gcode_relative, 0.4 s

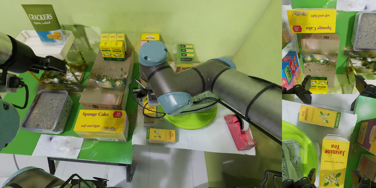R 406 40 202, 14 3 -99, -14 99 1, 70. L 375 360 419, 45 0 -89, 0 100 0, 87. Camera 73 37 771, 53 6 -85, 5 -100 -4

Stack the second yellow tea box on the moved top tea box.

T1 G91 G1 X3.0 Y1.3 Z-0.5 A0.1 B0.1 C-3.3 S69.9
